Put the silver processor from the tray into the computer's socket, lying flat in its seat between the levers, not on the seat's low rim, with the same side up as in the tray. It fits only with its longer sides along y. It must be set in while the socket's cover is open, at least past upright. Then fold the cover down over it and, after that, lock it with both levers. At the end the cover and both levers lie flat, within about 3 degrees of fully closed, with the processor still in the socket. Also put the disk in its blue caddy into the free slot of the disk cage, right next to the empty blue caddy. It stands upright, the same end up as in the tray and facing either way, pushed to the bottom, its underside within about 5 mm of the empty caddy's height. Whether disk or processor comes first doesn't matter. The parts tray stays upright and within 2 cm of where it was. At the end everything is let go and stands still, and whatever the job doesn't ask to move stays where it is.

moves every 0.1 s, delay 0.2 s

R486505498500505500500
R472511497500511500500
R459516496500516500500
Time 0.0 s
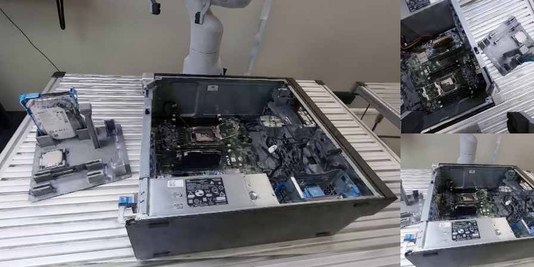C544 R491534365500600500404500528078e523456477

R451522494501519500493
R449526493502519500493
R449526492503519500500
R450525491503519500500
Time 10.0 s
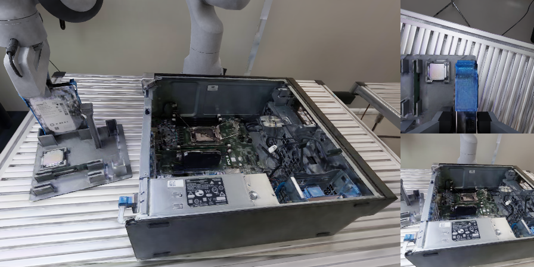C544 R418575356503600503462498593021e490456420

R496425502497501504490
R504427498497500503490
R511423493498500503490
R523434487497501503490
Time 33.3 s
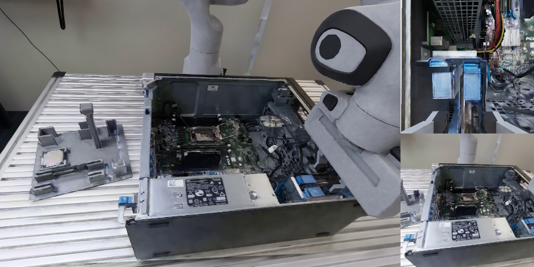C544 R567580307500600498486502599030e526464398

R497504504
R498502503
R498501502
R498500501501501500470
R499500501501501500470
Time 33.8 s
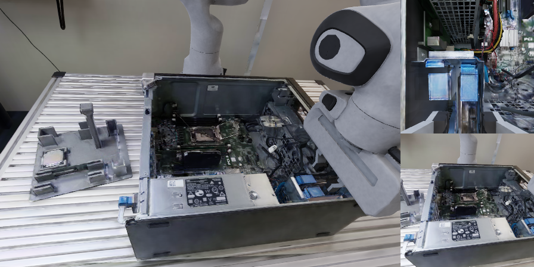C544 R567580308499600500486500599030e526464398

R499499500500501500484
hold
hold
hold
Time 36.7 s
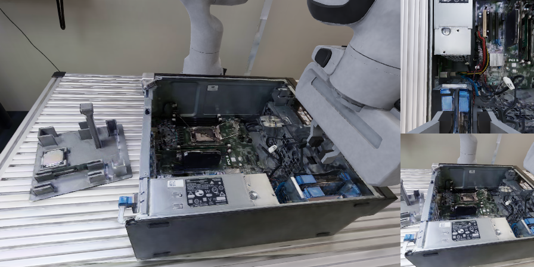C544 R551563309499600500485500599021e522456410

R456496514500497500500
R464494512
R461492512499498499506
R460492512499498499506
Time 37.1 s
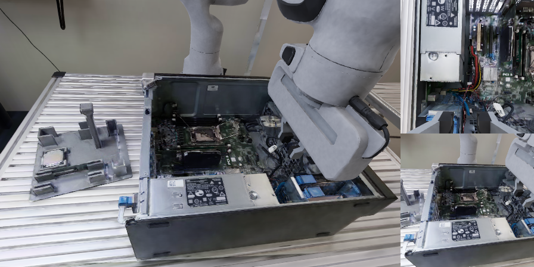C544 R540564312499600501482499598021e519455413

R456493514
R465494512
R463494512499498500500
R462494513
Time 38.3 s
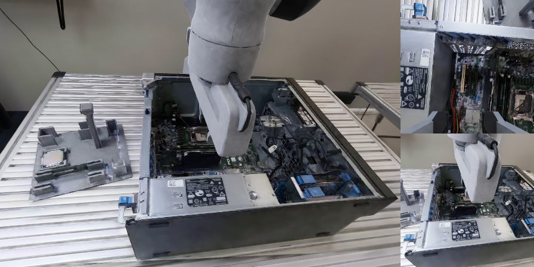C544 R506564318499600501477499597030e512452419

R458495513499497500500
R467495511
R464495511499498500505
R463494511499498500505
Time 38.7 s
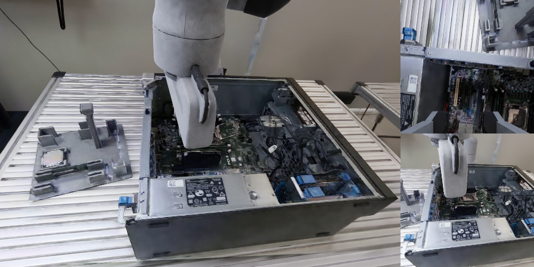C544 R494565320499600501475499597030e510452420

R458494512499497500500
R467494510
R465495511
R464495510499498500500
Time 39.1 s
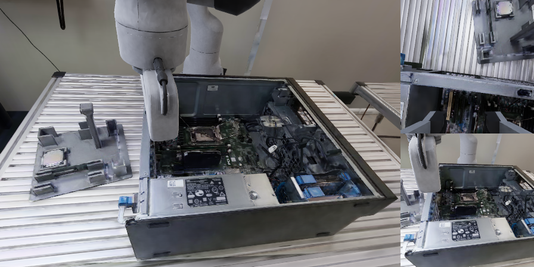C544 R483565323499600501473499596035e508452421

R459495511499497500500
R467495509
R464496508500498499505
R463496507500498500505
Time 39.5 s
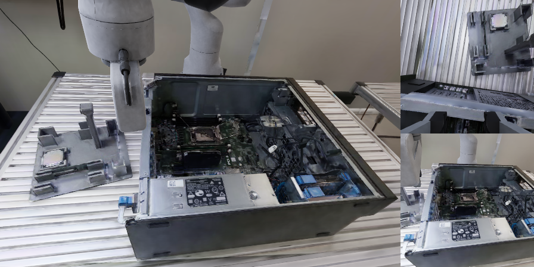C544 R472564326499600501471499596035e506452421

R457497507
R465497504
R462498502500498500500
R459499501
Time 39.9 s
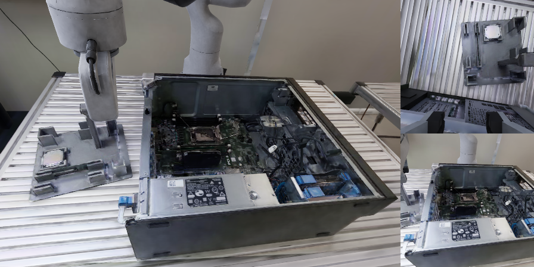C544 R461564329500600500470500595039e504452422

R453500501501497500500
R461501499
R459502500502498500505
R458502500502498500505
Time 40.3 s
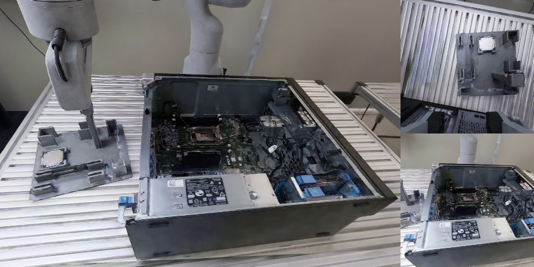C544 R450563332500600499468501595039e502452421

R453502501502497500500
R462501500502498499500
R460503501502498499500
R459506502503498499500
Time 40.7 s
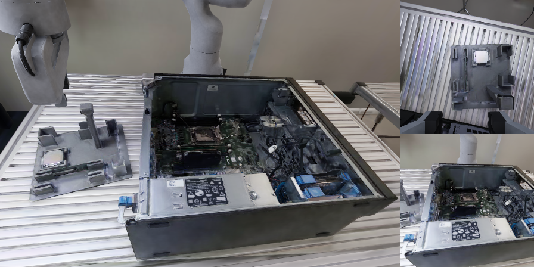C544 R439564334499600498466501594043e499454419

R453507503503497499500
R462507501503498499500
R465516500502498499500
R469526499
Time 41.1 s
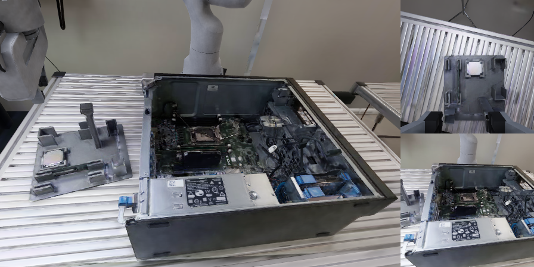C544 R428565336499600499464501593043e496456415

R468534499
R473543497
R478549496
R485552494
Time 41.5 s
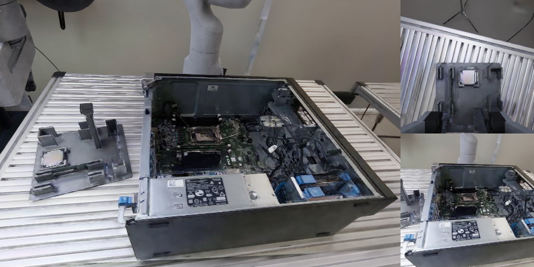C544 R421573338500600499463501593043e492459409

R491539492
R494539491
R495539490
R495543491
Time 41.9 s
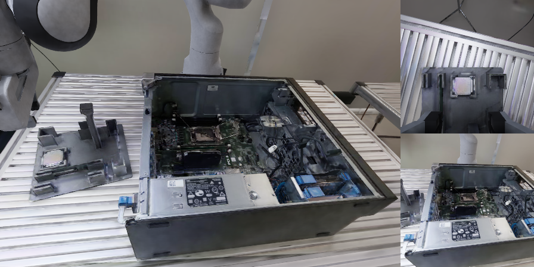C544 R418586338499600501463499593043e488465402

R495535492
R495535492
R495531491
R495528491
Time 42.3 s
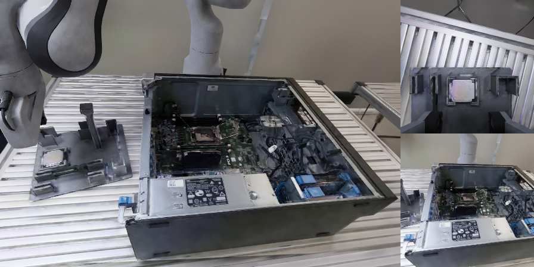C544 R418597338499600501463499593043e485470397

R496524491
R496521491
R496518491
R497515491
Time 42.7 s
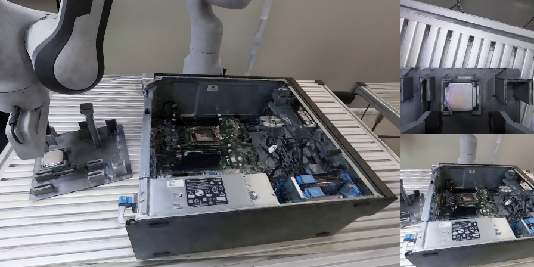C544 R418604338499600501463498593043e483473394

R497514491
R497514491
R497514491
R497514491
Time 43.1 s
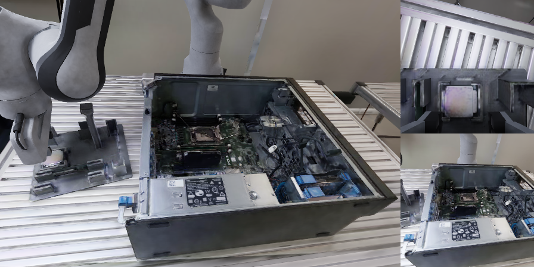C544 R418607338499600501463498593043e482476392

R497511491
R497508491
R497506491
R498504491
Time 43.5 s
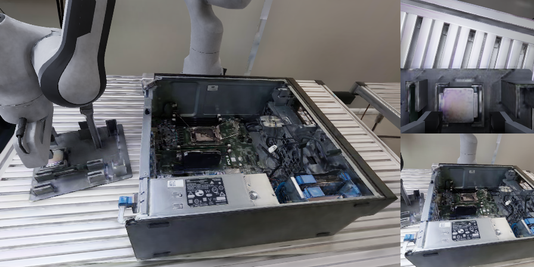C544 R418610338499600502463498593043e481477391

R498504493
R498503496
R499502498
hold
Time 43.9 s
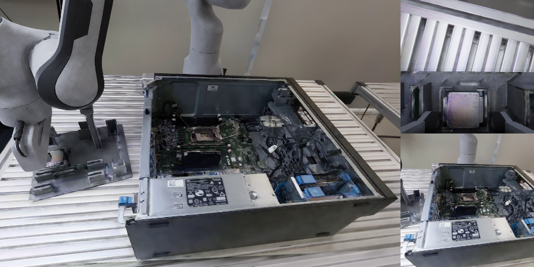C544 R417611336500600500463500593043e480478391

hold
R502499501
R502498501
R502498501
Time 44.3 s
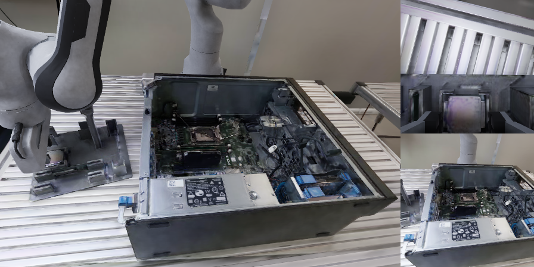C544 R417611336500600500463500593043e479479390

R501498501
R501498501
R501498501
R501498501
R501498501
R501498501
R501498501
R501498501
R501498501
R501498501
R501498501
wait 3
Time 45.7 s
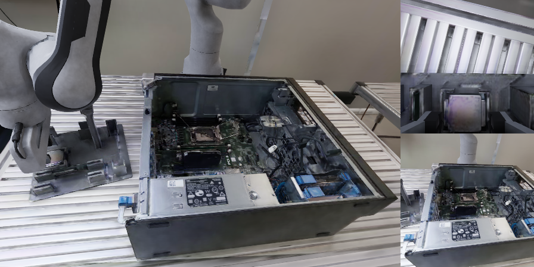C544 R417611336500600500463500593043e479479391

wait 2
R502504501501500500505
R503507501501500500505
R503510501501500500505
R503512501
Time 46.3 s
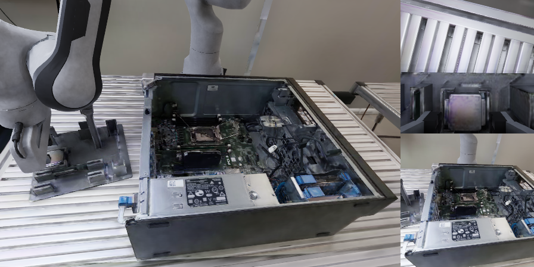C544 R417611336501600500462500593047e479479391

R501512500500501501500
R500512499
R498512498
R497513497
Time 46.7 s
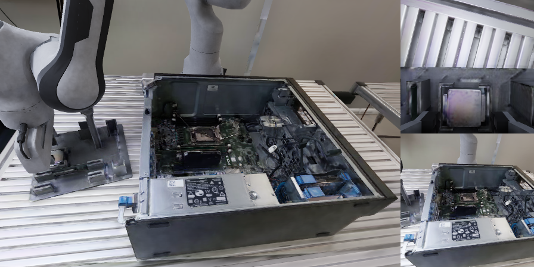C544 R419612337501600501462499593048e479479390

R497514496
R497514496
R497514496
R497514495
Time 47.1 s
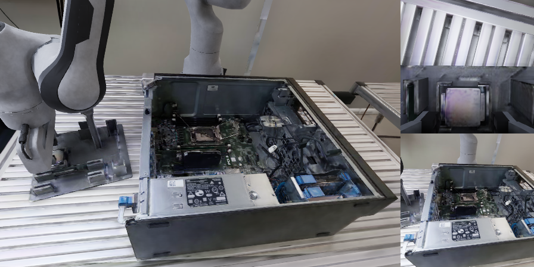C544 R419613337501600502463499593048e479479390

R497514495
R497513495
R497512494
R497511494
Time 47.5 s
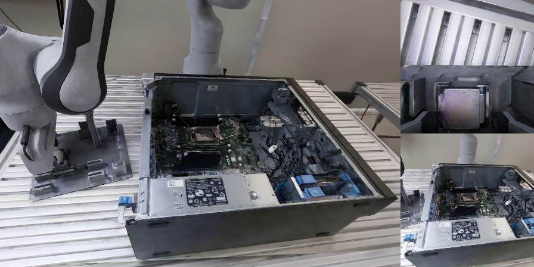C544 R419614338501600502463499593048e479480390

R497510494
R497510494
R497507495
R496504496
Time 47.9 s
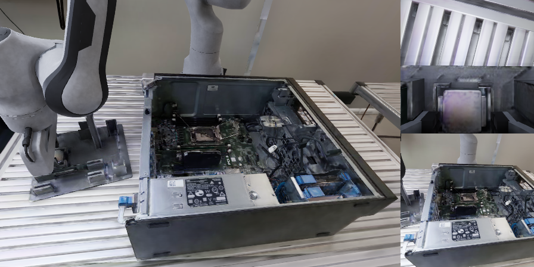C544 R419616337500600501463499593048e479480389

R496502497
R497502498
R498502499
R498502500
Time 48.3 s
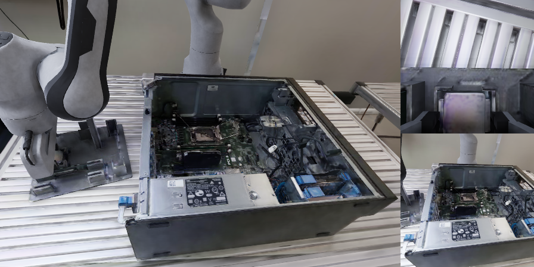C544 R419616336499600501462499593048e478481388

hold
R500501501500501499483
R500501501500501500483
R500501501501500500492
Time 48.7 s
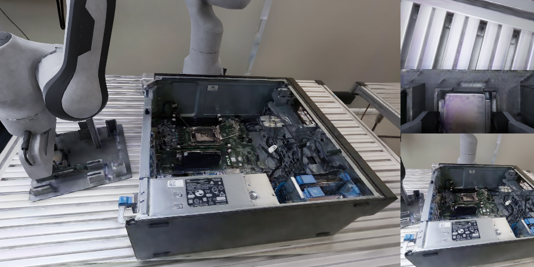C544 R418616336500600500463500593039e478482388

R500501502501500500493
R500501502501500500493
R500501502
R500501502
R500501502
R500501501
hold
R500501502
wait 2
R500494501
R500486501
R500467501
R500449502
R500426502
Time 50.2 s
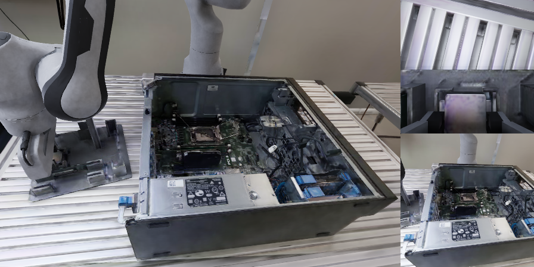C544 R418616336500600500464500593038e479480389

R502410503
R506424505
R509423508
R511425512
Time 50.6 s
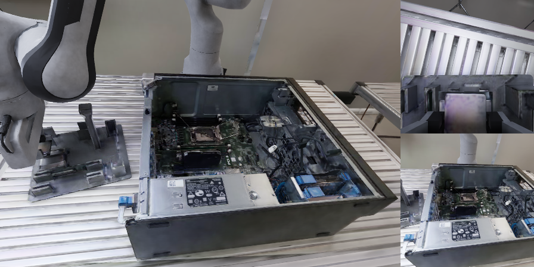C544 R415599333500600499464501593038e481474394

R512421514502496501490
R512415515502494501490
R524419518502489500490
R535426521502486500490
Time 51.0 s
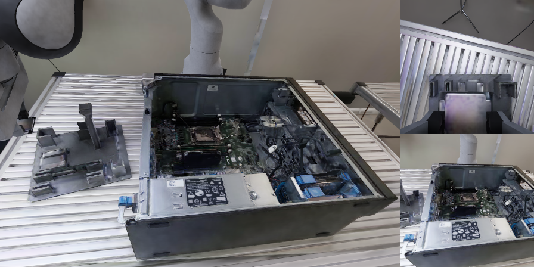C544 R415580333501600499462501593038e487465403

R547447524502482500490
R556467527501478500490
R554482528501479500490
R555490529501479500490
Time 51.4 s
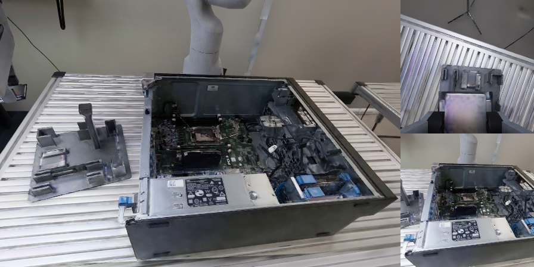C544 R423562334501600500451501587038e493458413

R555492529501479500490
R556492529500478501490
R543492525499483501490
R544491525499483501490
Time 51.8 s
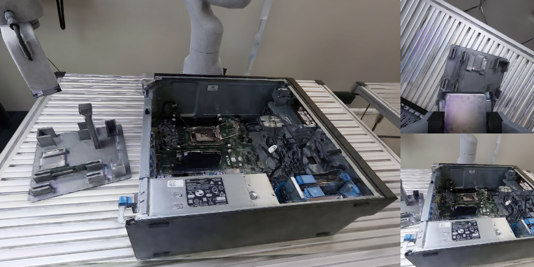C544 R437562338504600502436500577038e498454420

R546491526499482501490
R551492527499479501490
R542492524499483502490
R544492525498483502490
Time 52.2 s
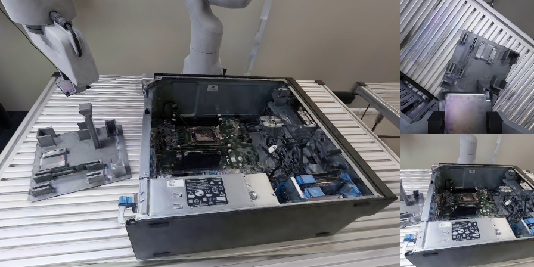C544 R448562341505600503426501568038e501451426

R546492526498482502490
R551493528498479501490
R541493525499483501490
R543493525498482502490
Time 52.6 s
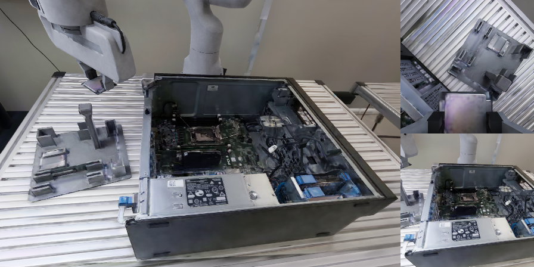C544 R459562344505600504418502557038e505450433

R544493526498481502490
R550494527498479501490
R540495525498483501490
R541495526498483501490
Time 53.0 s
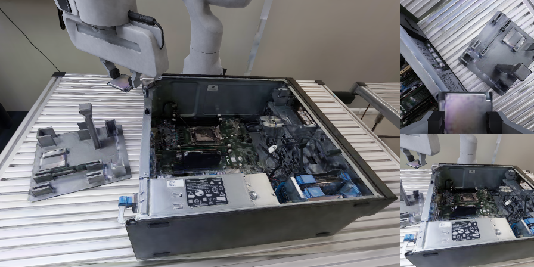C544 R471561347505600504410503544038e507449439

R543495527498482501490
R548495528499480501490
R539495525499483502490
R541495526499483501490
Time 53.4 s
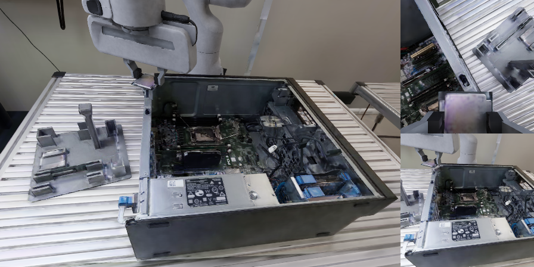C544 R482561350506600505405504531038e510448444

R542495528499481501490
R547496530499479500490
R537496527499483500490
R539499528499482500490
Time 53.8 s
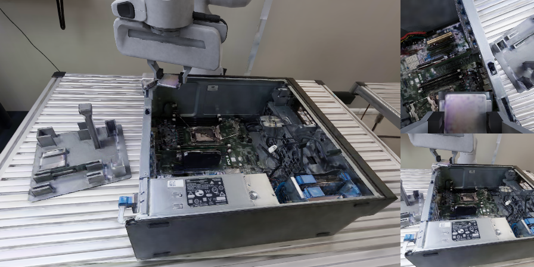C544 R493561352505600505402504517038e511449450

R540502528499480500490
R540504528499480499490
R540514528499482499490
R537523527498484499490
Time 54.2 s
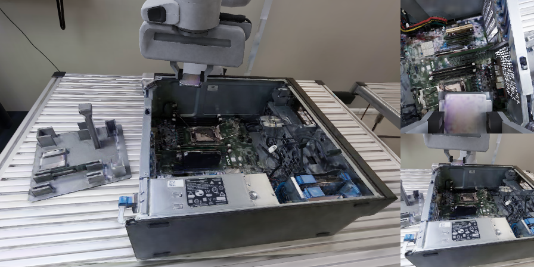C544 R504562356504600507400504502038e511449454

R532526525498487498490
R523535523498490498490
R516542519499494498490
R511550516499496499490
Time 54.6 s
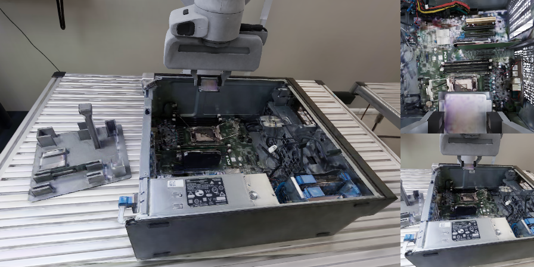C544 R513568360503600506401504490038e511449453

R507541514500496499490
R506544512501496499490
R505545511501496499490
R504549511500497499490
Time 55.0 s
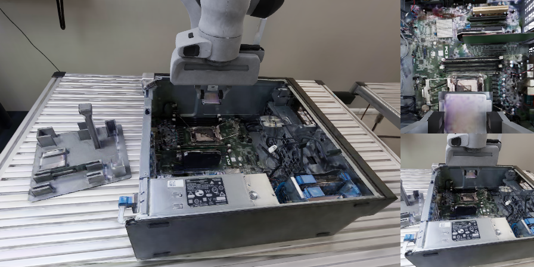C544 R514580362503600505401504489038e512449444

R504540512500497499490
R503540512501497499490
R502538511501497499490
R501532510500496499490
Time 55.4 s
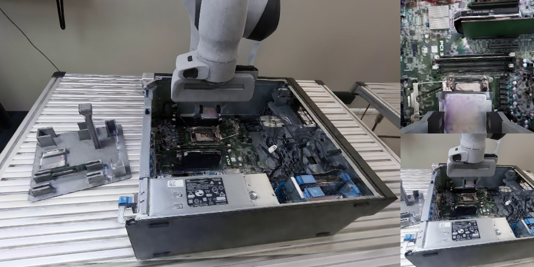C544 R515592363504600506401504489038e513450430

R501529509500496500490
R501525507500496500490
R502521506500497500490
R503514504500497500490
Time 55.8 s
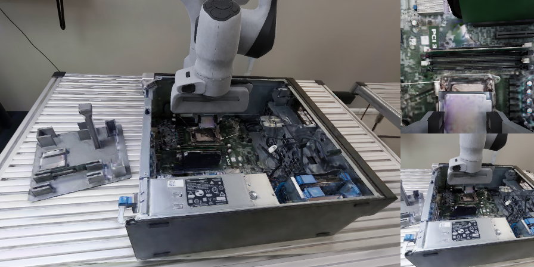C544 R515601365504600506401505489038e514453419

R503512504499496500490
R502510504499496500490
R502509504499496500490
R500510504500497500490
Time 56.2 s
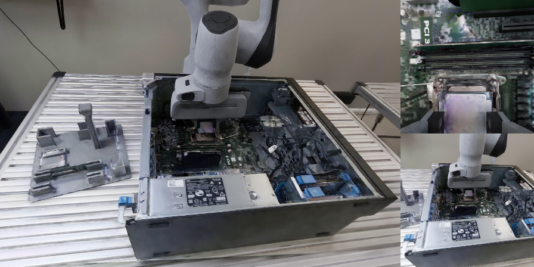C544 R515605365504600506401505489038e516455412

R499510504
R499510504
R499507504499497500490
R499504504499497500490
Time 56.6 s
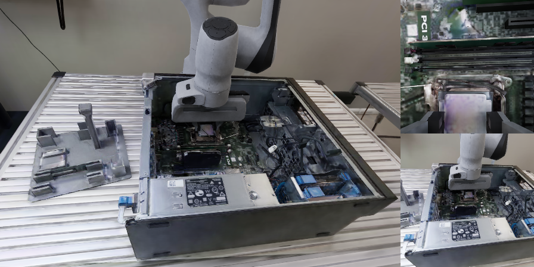C544 R516608365504600507401505489038e516457409

R499501503499497500490
R500499503499497500490
R500498503499497500490
R500498503499497500490
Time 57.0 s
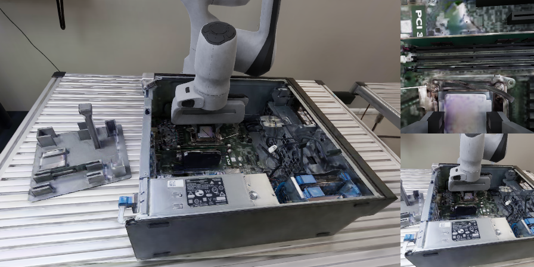C544 R515610365504600507401505489038e516458406

R500498504499497500490
R499498504
R499499504
R499499504
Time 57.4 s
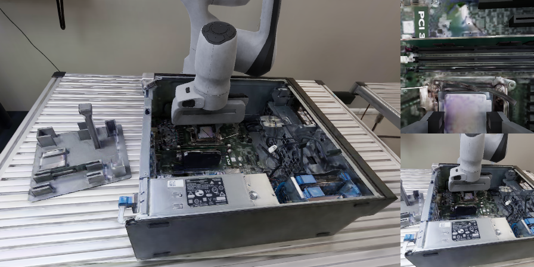C544 R516610365504600506401505487038e516458406

R499499504
R500498503
R500498502
R500498500
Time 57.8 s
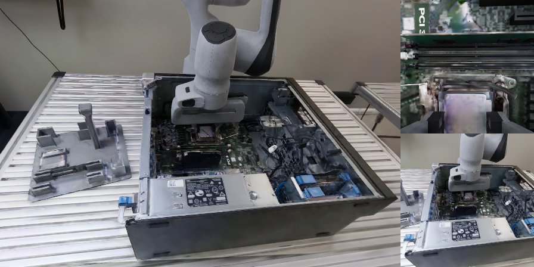C544 R515610366504600506401505486038e516458406

R500498499
R500498499
R500498499
R500498499
R500498499
R501498500
R501498500
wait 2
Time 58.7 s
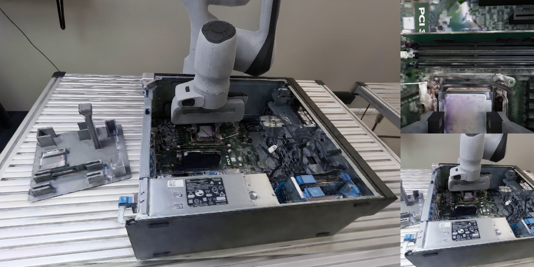C544 R515610366504600505401505486038e516458407

hold
hold
hold
hold
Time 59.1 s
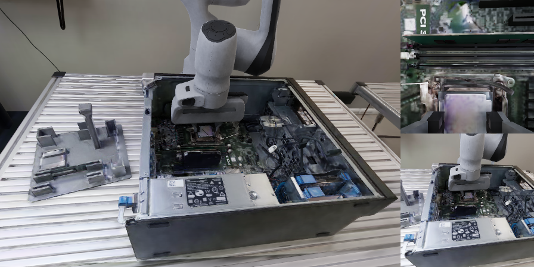C544 R515609366504600505401505486038e516458407

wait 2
R500503501
R500505501
R499506501
R499508501
R498509500
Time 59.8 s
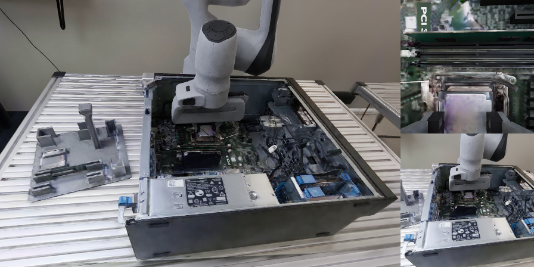C544 R516609367504600506401505486038e516458407

R498510500
R498511499
R497512499
R497513499
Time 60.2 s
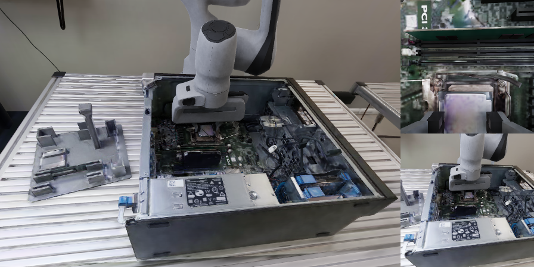C544 R516610367505600506401506487038e515458407

R497514499
R497514499
R497513498
R498512498
